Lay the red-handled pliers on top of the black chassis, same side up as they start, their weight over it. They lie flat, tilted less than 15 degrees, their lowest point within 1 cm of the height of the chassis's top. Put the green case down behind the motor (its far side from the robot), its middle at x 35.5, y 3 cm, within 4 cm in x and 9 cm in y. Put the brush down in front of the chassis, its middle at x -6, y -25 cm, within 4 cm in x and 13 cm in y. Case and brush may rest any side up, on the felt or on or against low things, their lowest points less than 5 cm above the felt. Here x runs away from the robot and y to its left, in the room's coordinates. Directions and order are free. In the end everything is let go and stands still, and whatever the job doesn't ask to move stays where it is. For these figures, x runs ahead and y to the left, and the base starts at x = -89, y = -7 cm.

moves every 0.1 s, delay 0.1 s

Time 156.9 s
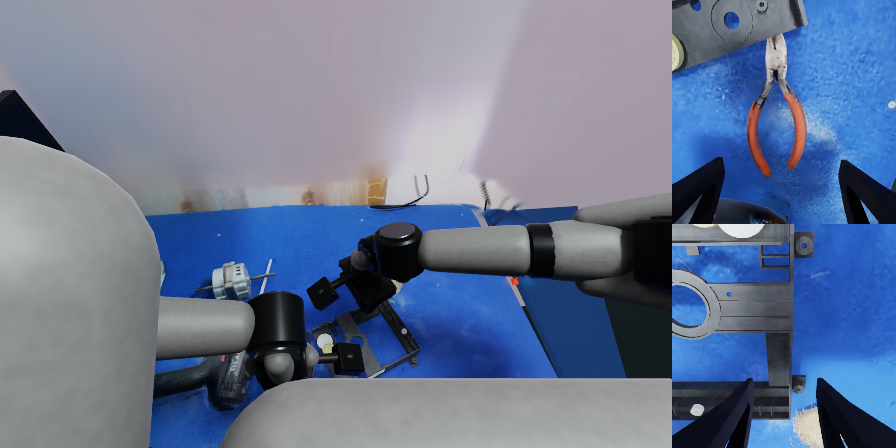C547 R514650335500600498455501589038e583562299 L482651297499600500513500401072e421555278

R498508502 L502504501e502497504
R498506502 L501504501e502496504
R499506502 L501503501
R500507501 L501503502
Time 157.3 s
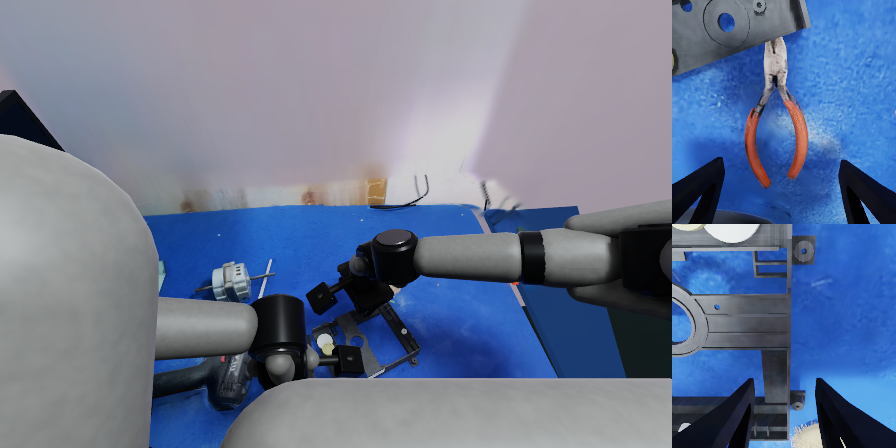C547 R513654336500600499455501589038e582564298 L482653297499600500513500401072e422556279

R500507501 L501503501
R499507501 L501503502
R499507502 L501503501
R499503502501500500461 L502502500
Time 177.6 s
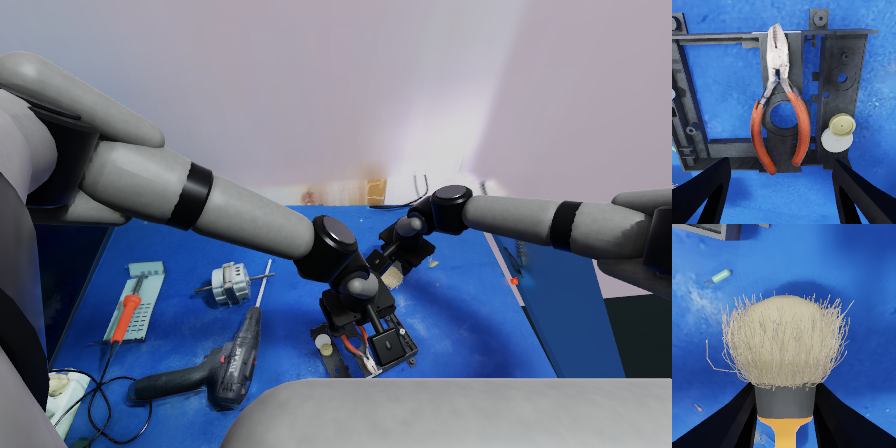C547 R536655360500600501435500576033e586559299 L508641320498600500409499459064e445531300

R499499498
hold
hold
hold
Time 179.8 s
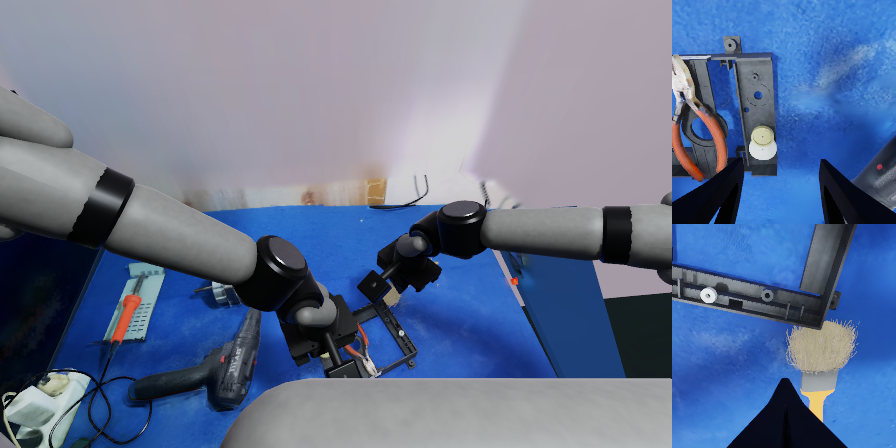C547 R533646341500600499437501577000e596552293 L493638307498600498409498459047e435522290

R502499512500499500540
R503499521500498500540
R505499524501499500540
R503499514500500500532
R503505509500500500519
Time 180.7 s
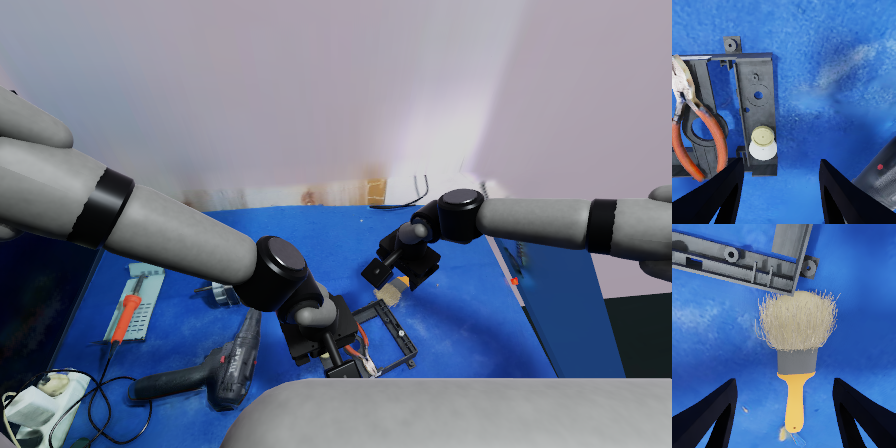C547 R535648349500600499435501576060e593554295 L493638307498600498409498459047e435522290

R503506509
R502506508
R502505507
R502503505
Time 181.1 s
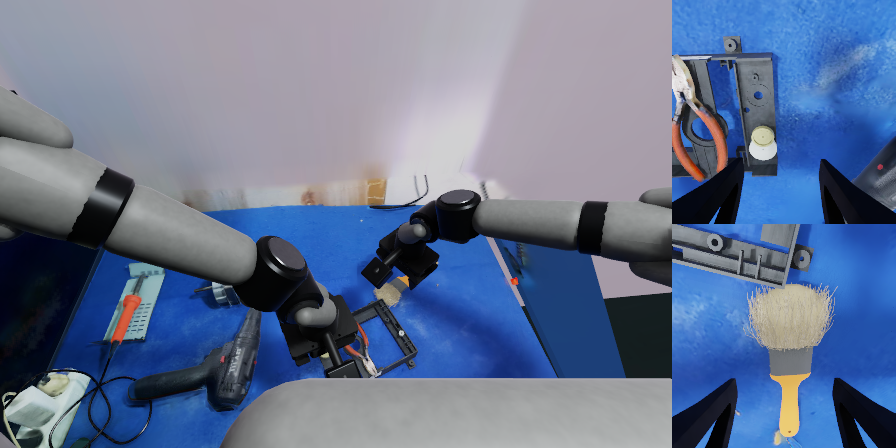C547 R535650351500600499435501576060e592555296 L493638307498600498409498459047e435522290

R502501504
R502500504
R502500503
R502500503
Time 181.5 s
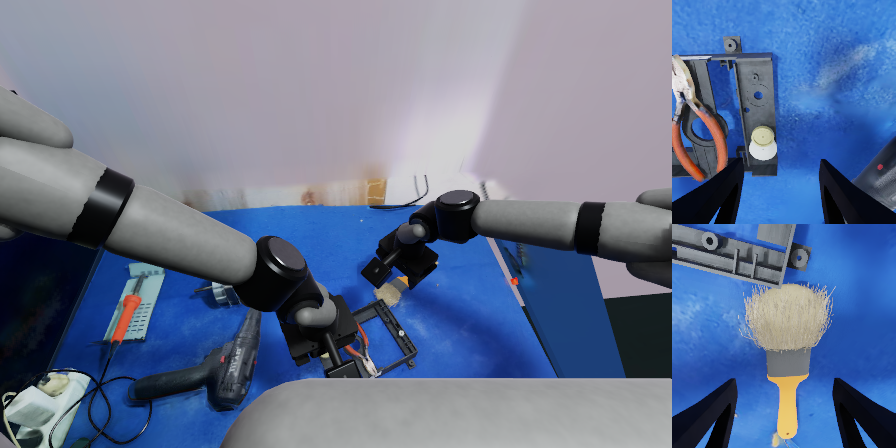C547 R535650352500600499435500576060e591556296 L493638307498600498409498459047e435522290

R502500502
hold
hold
hold
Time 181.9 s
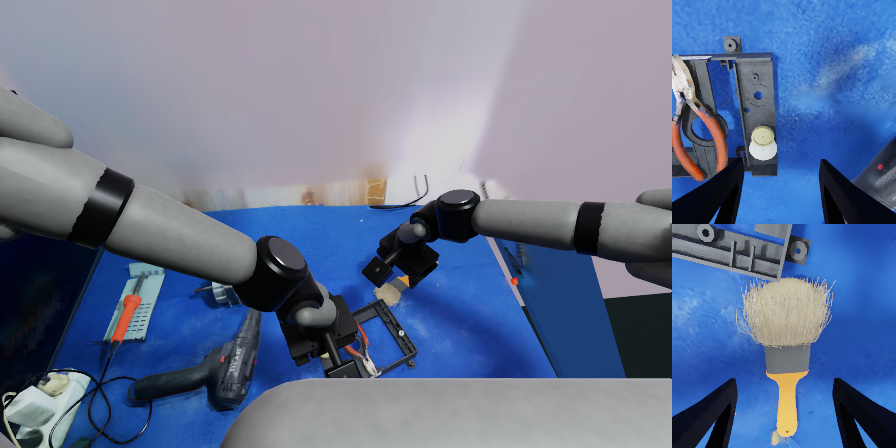C547 R535651352500600500435500576060e591556296 L493638307498600498409498459047e435522290

hold
R499502501
R498505501
R497505500500499500500
R498505499
R499506500
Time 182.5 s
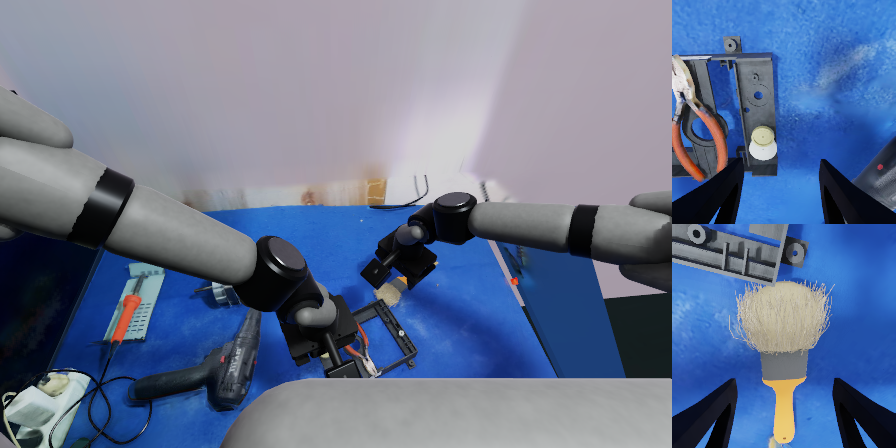C547 R535653353500600500434500575060e590557296 L493638307498600498409498459047e435522290

R500506500
R499506500
R499506500
R500505500
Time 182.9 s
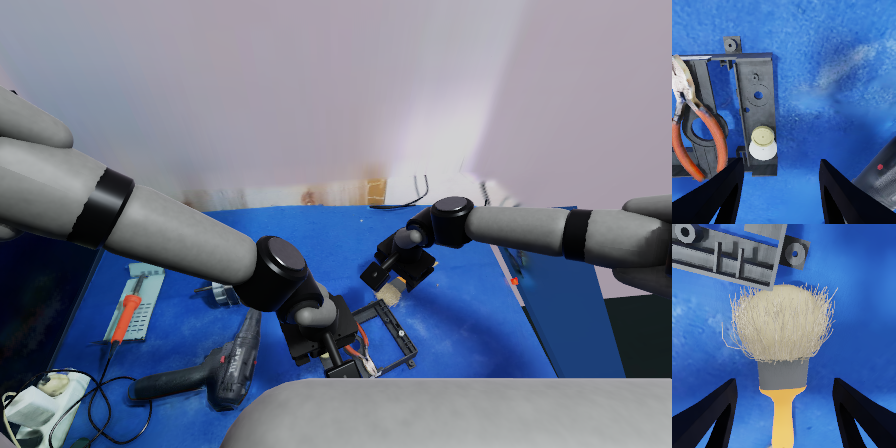C547 R535655353500600500434500576060e589559297 L493638307498600498409498459047e435522290

R500505499
R500506500
R499506500
R499505499
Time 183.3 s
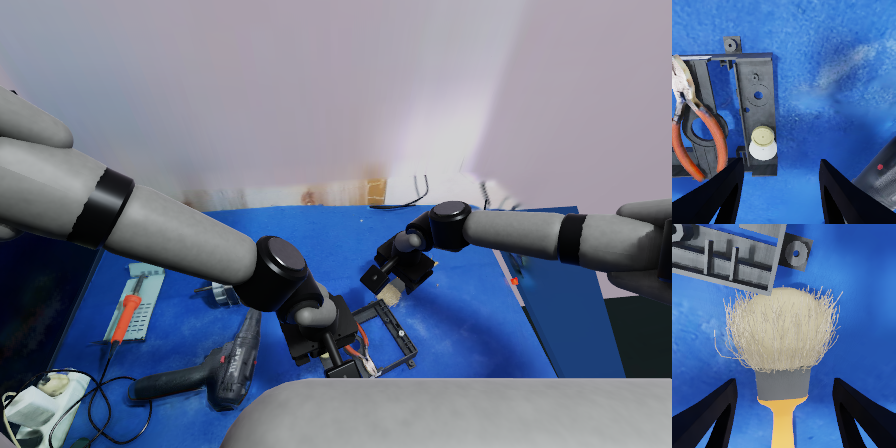C547 R535658353500600500434500576060e588560297 L493638307498600498409498459047e435522290

R499504500
R500503500
R500503500
R500503500
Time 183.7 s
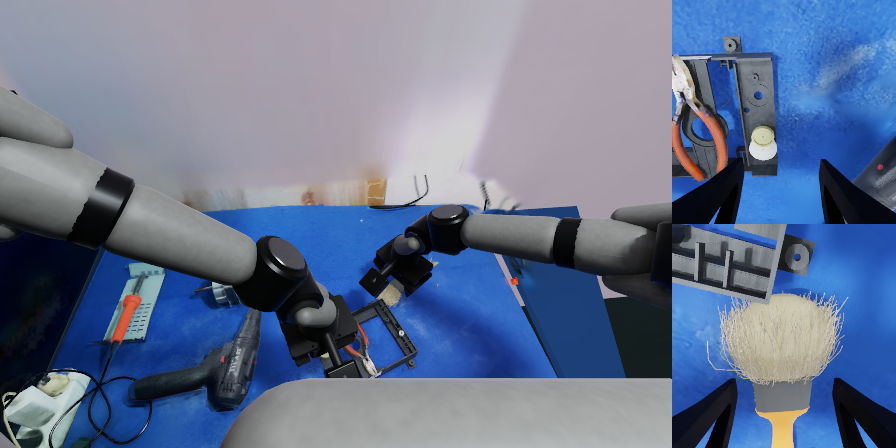C547 R535660353500600500434500575060e588562297 L493638307498600498409498459047e435522290

R500503500
R500503500
R500503500
R500503500
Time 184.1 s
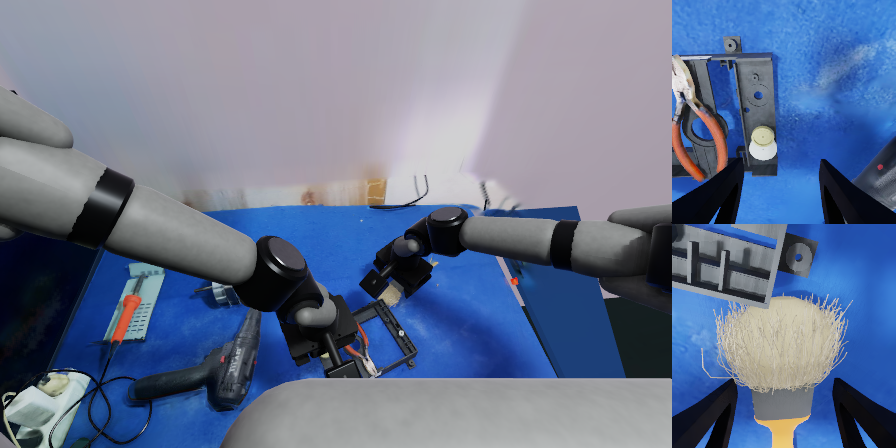C547 R535661353500600500434500575060e587562297 L493638307498600498409498459047e435522290

R500500500
R500500500
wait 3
R500499499
R500499499500500500460
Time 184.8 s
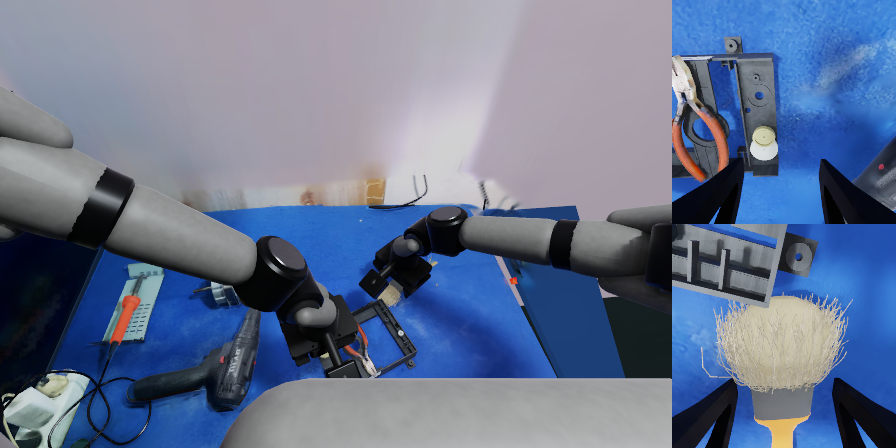C547 R534661353500600500434500575060e587562297 L493638307498600498409498459047e435522290

R500499499500500500460
R500499499500500500473
R500499499500500500486
R500499499500500500486
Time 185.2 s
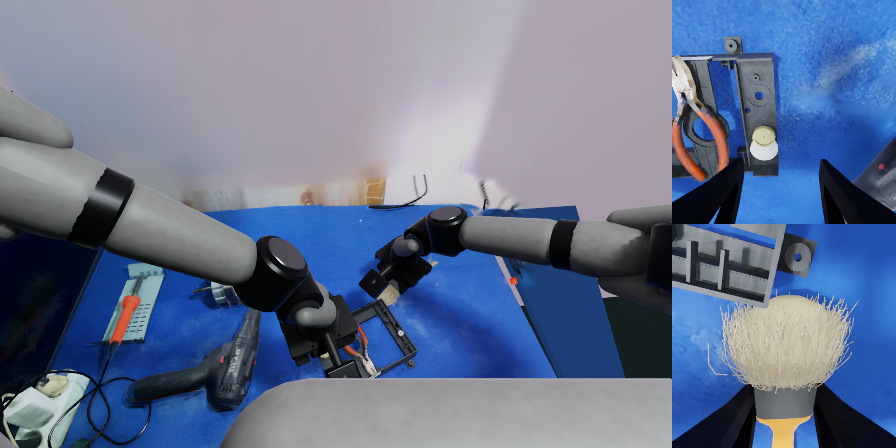C547 R534661353500600500434500575034e587562297 L493638307498600498409498459047e435522290

R500499500500500500486
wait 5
R500496500
R500492500
R498483500
R499478499
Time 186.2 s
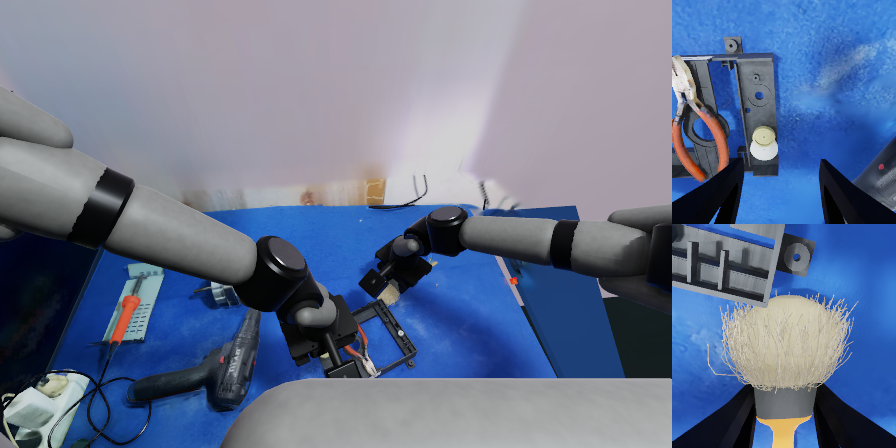C547 R534659353500600500434500575034e588562297 L493638307498600498409498459047e435522290

R499483501
R499492500
R499497497
R498498497
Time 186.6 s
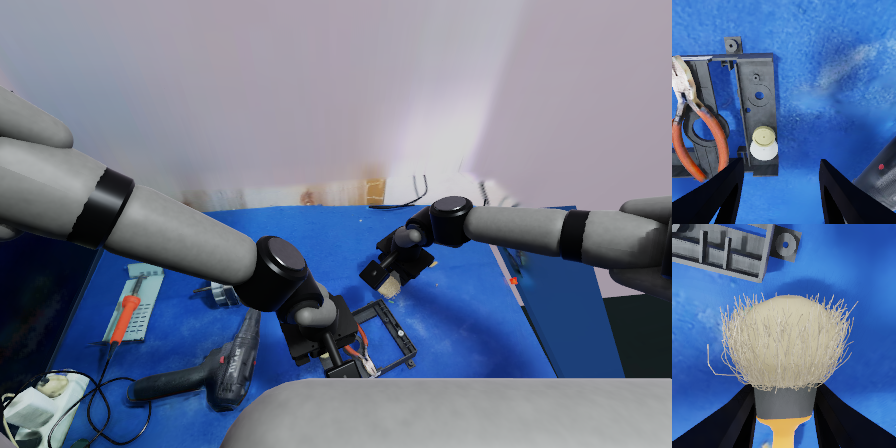C547 R534655354500600501434499575034e589559297 L493638307498600498409498459047e435522290

R498498497
R498498497
R498498497
R499499498
hold
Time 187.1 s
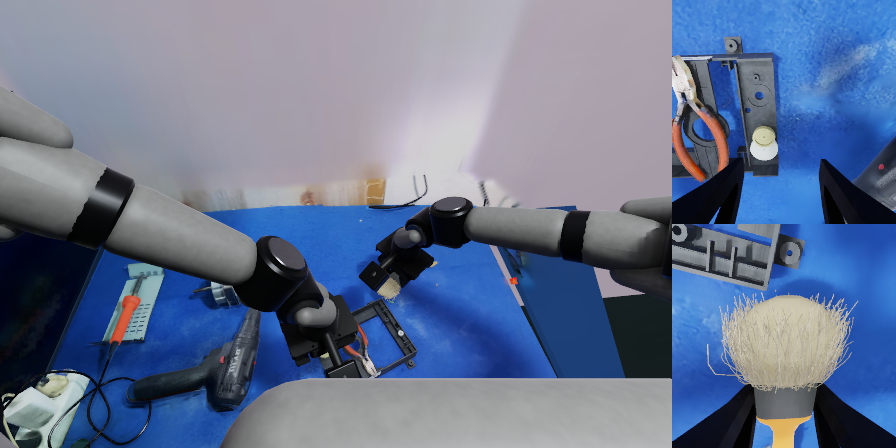C547 R534655353499600500434499575034e589559297 L493638307498600498409498459047e434522289

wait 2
R500492500 L488497493
R500484500 L476495487
R500479500 L466494484
R500478499 L466493487
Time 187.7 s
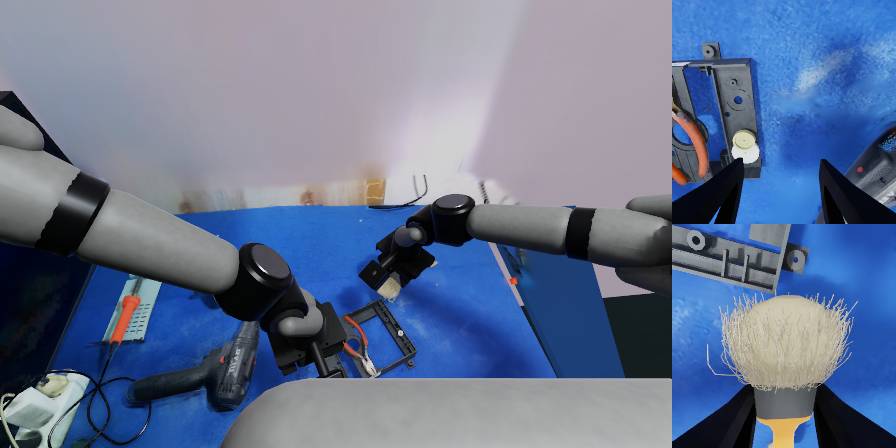C547 R533651353499600500434500575034e591557296 L485637302498600498409497459047e431519284

R501480496 L467492486e478489466
R501487498 L478494491e481497473
R499491490 L476497489
R497493479 L472497487
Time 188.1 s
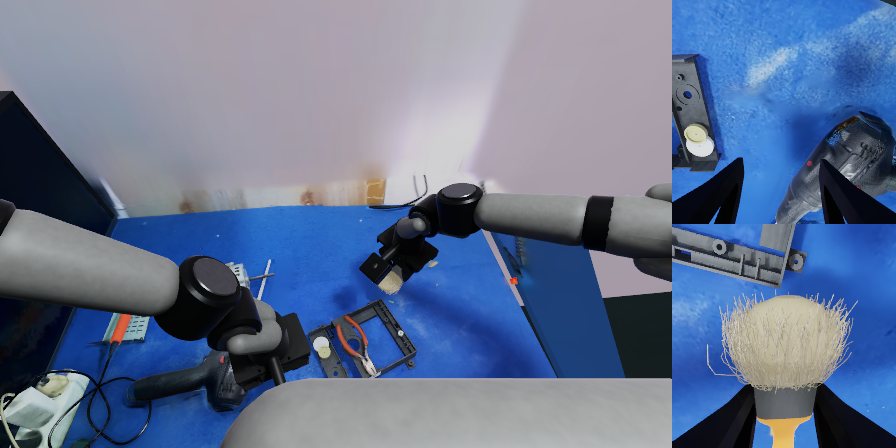C547 R534645350499600500434500575034e594553295 L475635297498600499409498459047e424515273

R495493473 L465497484
R499494486 L477497492e486499470
R499494487 L477498494501502500500e486502470
R497495481 L470501486500504500500
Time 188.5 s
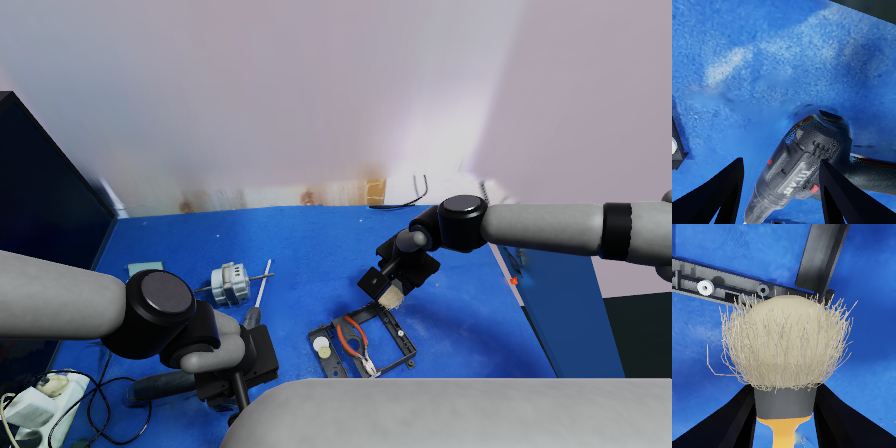C547 R533644341500600499434500575034e597551293 L465634293499600500408499461047e420513263

R495496474 L463503480499503500500
R497496486 L474501491
R498496487502502500490 L474500496502502501500e494501477
R497496481502505500490 L470502490501505500500e493502474
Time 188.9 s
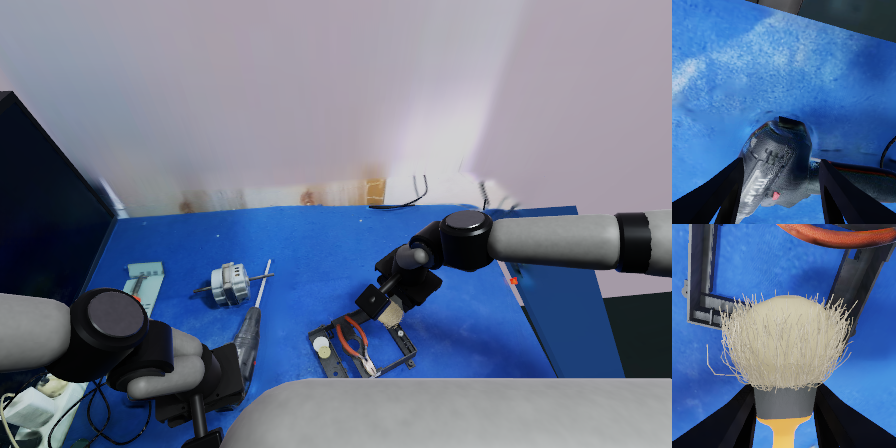C547 R531643332499600498436501577034e599550291 L454635288499600500406499467047e418512254

R495497473501504500490 L463505482499503500500
R497498485502503500490 L475505486
R497499485502505500490 L474504491500502501500
R496499480502508500490 L471504488500505500500
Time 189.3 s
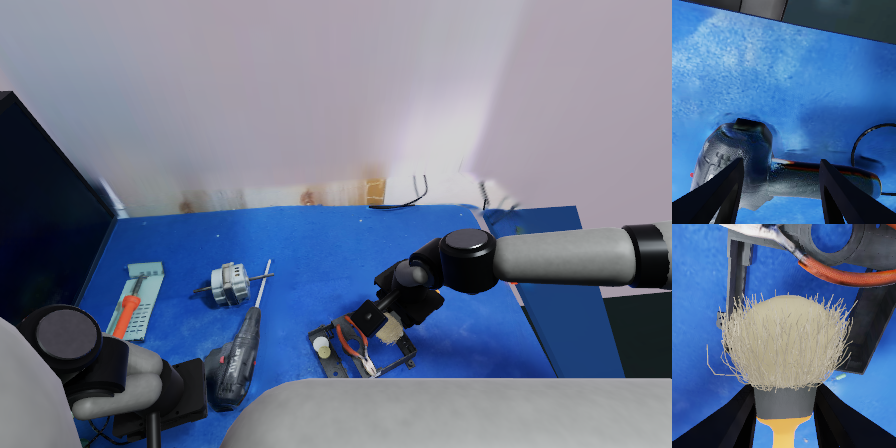C547 R530642324500600499441501581034e600550289 L445637283501600500404501472047e417512246

R493501470501508501490 L461506483500505501500e498500483
R495500482501505501490 L474503490e497501487
R496500484501505500490 L476508489
R497501479502508500490 L473513485498501499500
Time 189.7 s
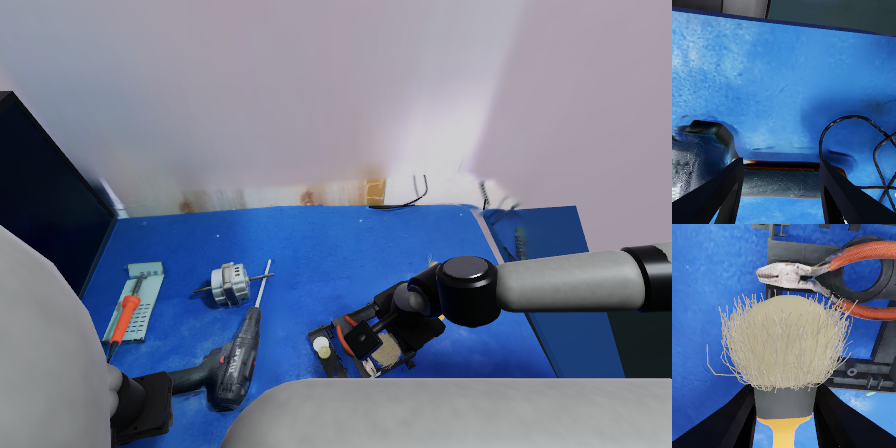C547 R529643312501600499452501587034e600553287 L432640278501600501403501477047e416513244

R492501470501508501490 L463515488499503501500
R493501480501505501490 L477510492
R493499485502505501490 L482513494
R493499480502508501490 L476519495
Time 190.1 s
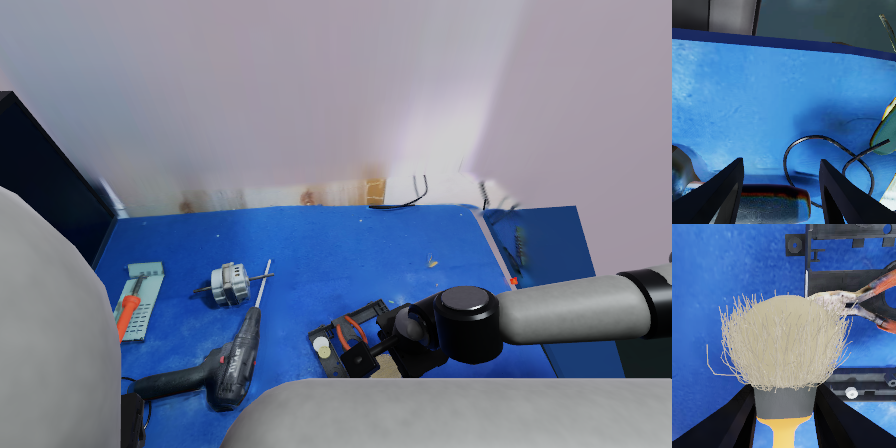C547 R528644304501600499460501592034e600557286 L423645275501600500402501479047e415515246

R490501469501508501490 L469524492
R491500480501505501490 L481515495
R491505482502505502490 L481513499
R492512478502508501490 L474515500
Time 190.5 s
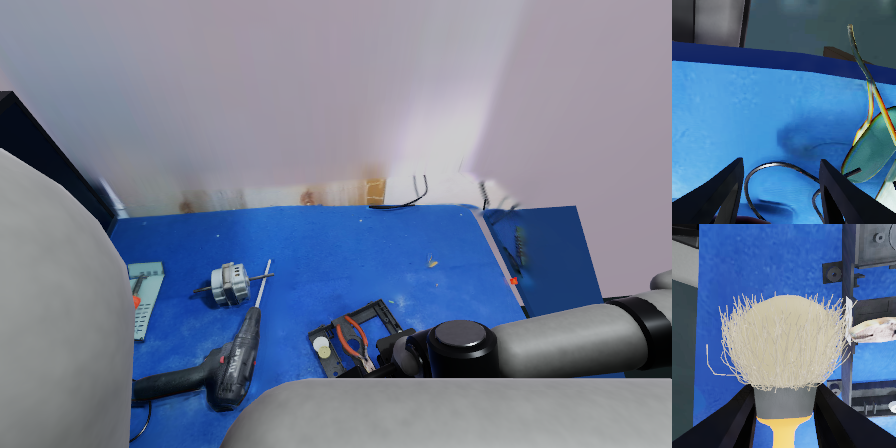C547 R527645294501600499470501595034e598563285 L415652272501600499402501478047e414520251

R492511479500506501490 L477512499
R493518490 L483507496e496508502
R499528505503500500490 L481505500e497507501
R501529506 L484503495
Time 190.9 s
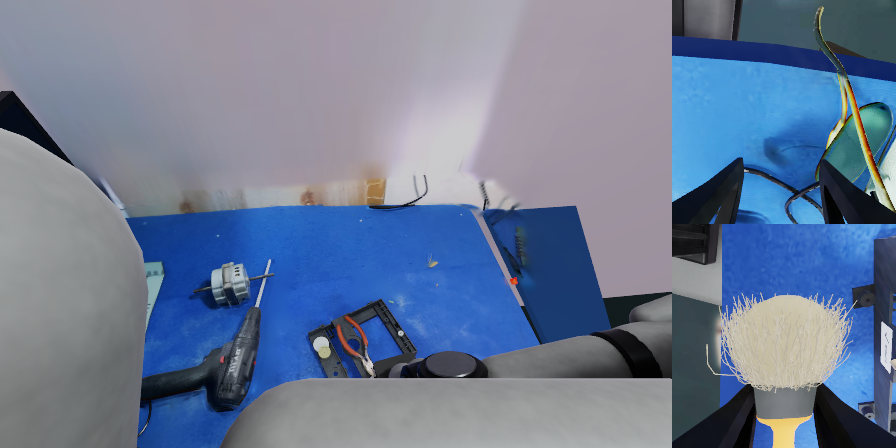C547 R525653287500600497474502597034e597571282 L406656274501600502402501479047e413524254

R500521504 L491501491
R497512507 L498499498
R499509508 L498499500
R499506506 L497499500
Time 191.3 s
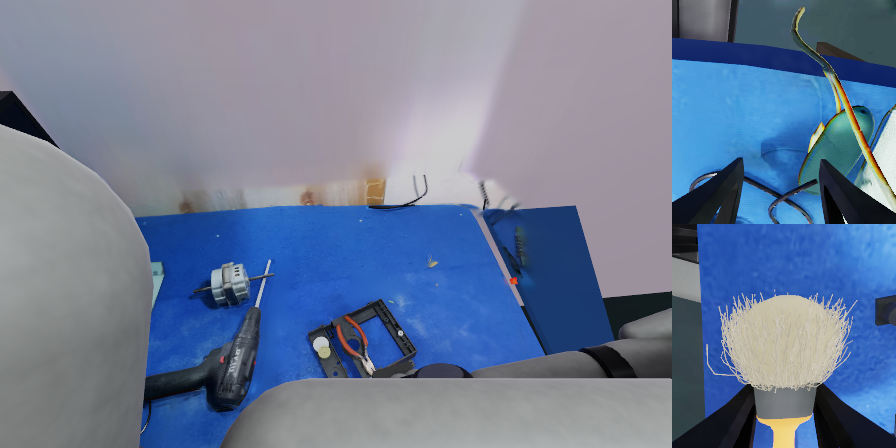C547 R525659286500600497474503596034e596574280 L404656271500600500402500479047e413524254

R500504507 L498499500
R500502507503500500514
R500502508503500500514
R500502508502500500511
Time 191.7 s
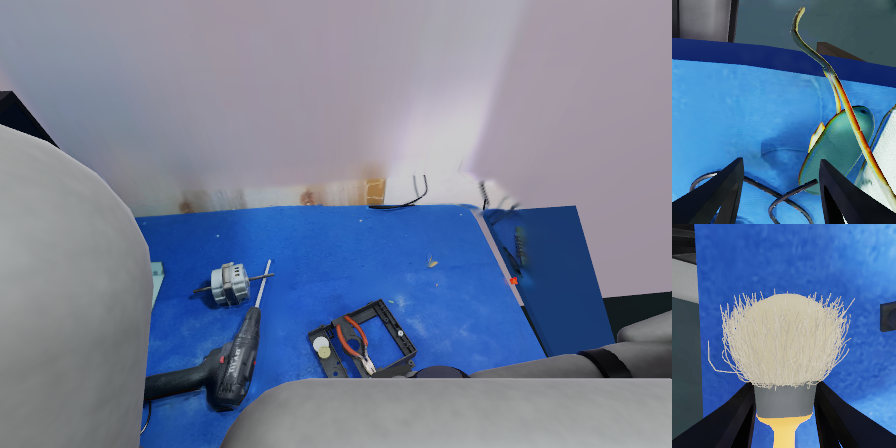C547 R524660286500600497474503596044e596575280 L404656271500600500402500479047e413524254

R501502507
R501501506
R501500504
R500500503
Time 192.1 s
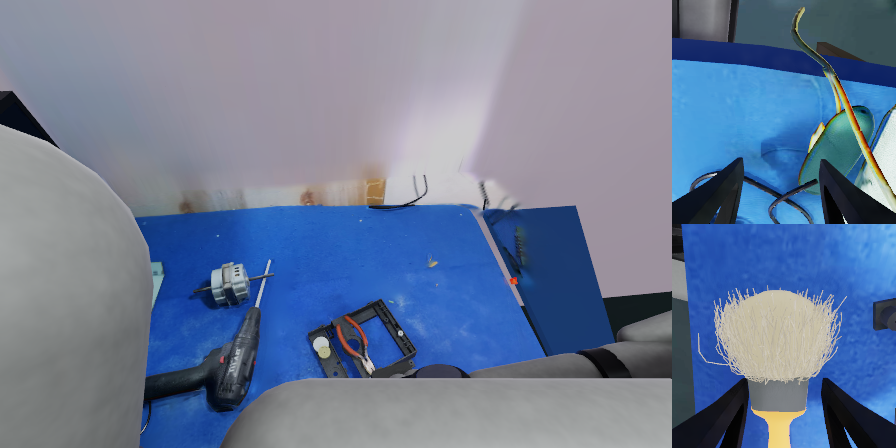C547 R525660288500600498474502597046e596575280 L404656271500600500402500479047e413524254

R500495502
R499489502
R499480500
R498475500
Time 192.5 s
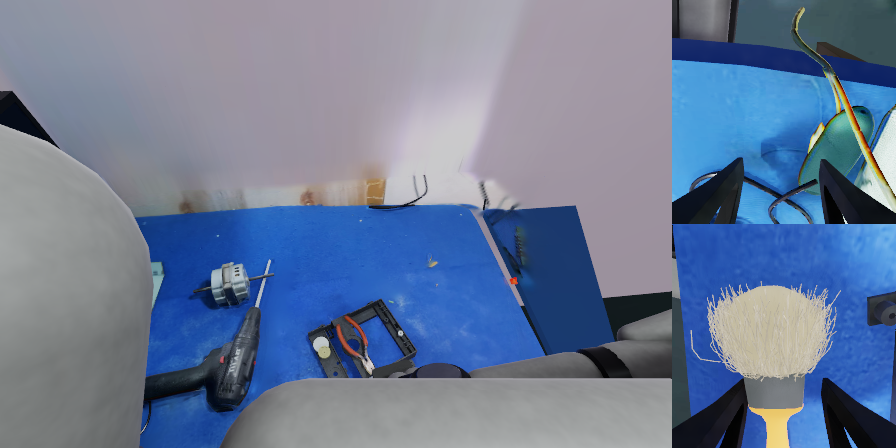C547 R524658289500600500474500597046e596574280 L404656271500600500402500479047e413524254

R498477497
R501486496
R500488495499500500514
R501488494498500500514
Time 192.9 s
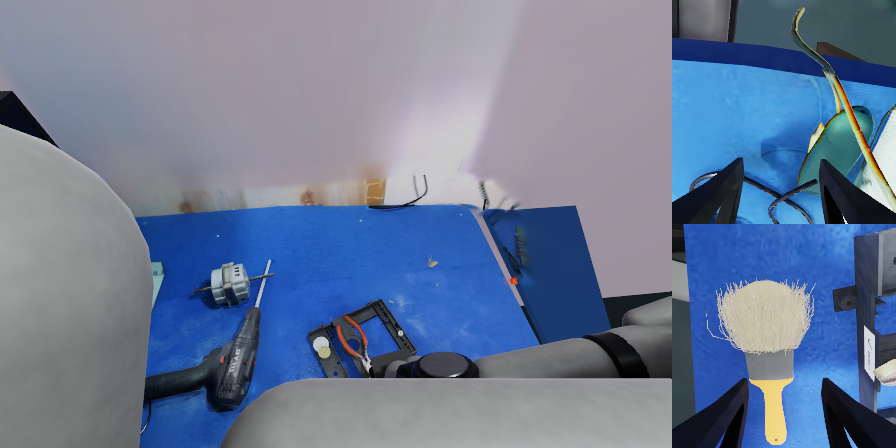C547 R524652290500600501474499597052e596571282 L404656271500600500402500479047e413524254

R499487495498500500508
R500488495
R500488493
R499488493
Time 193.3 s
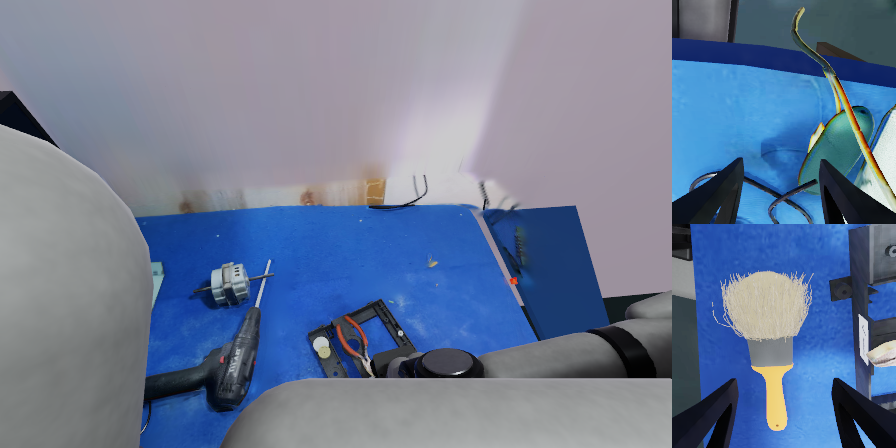C547 R524649290500600501474499597059e596569283 L404656271500600500402500479047e413524254

R499489494
R499492494
R499494493
R500496493
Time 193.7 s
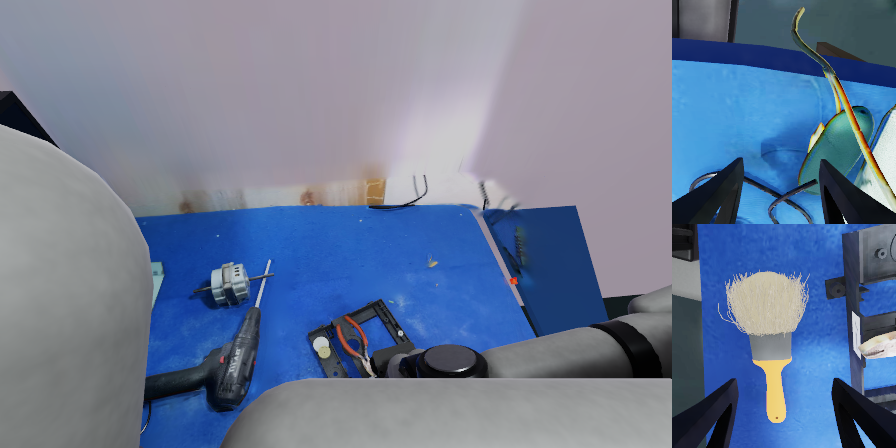C547 R524647290500600502474498597059e596568284 L404656271500600500402500479047e413524254

R500496493
R499496493
R499496493
R500497496
R500498498
